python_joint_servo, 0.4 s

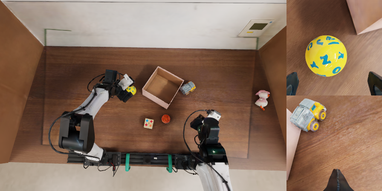R joints 2 32 19 -29 9 28, 228 -271 130, 73 -14 -67, -40 -88 -25, 0. L joints -8 103 63 -27 22 34, 382 133 83, 31 -42 -86, -74 -67 6, 80. Camera 66 16 903, 33 2 -94, 3 -100 -1
right.servo_j([0.032, 0.563, 0.340, -0.512, 0.166, 0.486])
right.gripper.move(0.000)
left.servo_j([-0.145, 1.793, 1.100, -0.478, 0.378, 0.602])
left.gripper.move(0.080)

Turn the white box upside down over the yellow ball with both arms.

right.servo_j([0.033, 0.843, 0.498, -0.493, 0.079, 0.851])
left.servo_j([-0.141, 1.895, 1.353, -0.700, 0.419, 0.324])
left.gripper.move(0.000)
